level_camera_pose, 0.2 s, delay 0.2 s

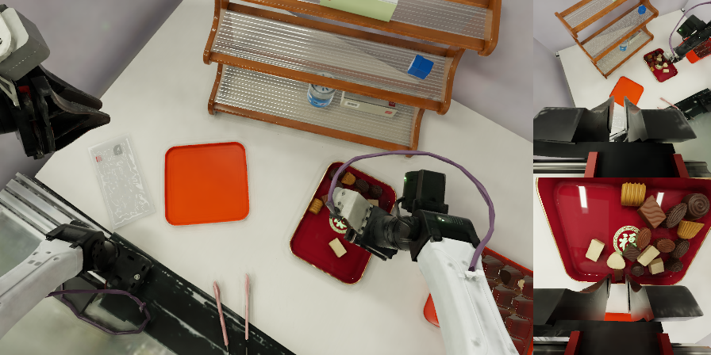R 218 723 76, -34 93 16, 42 0 91, 26. L -210 390 199, 73 48 49, 56 -1 -83, 20. Camera 762, 1 96 27, 100 -1 0
R555681269466593516542500591026 L447597300573548549556499417020

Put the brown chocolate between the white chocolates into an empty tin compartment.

R555683269467593515543501590026 L448597300573548549556499417020
